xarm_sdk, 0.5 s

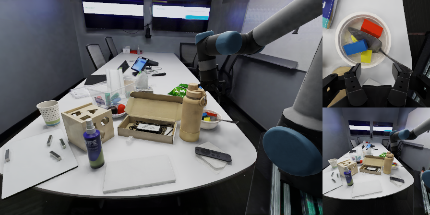R 376 -139 159, -25 -7 -97, -91 -31 26, 58. Camera 187 565 446, 51 -75 -43, -82 -57 3
arm.set_servo_cartesian([376.4, -139.1, 158.6, 165.0, 0.8, -71.3])
arm.set_gripper_position(581)

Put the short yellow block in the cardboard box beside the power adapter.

arm.set_servo_cartesian([404.2, -128.6, 157.0, 164.6, -0.3, -76.3])
arm.set_gripper_position(582)
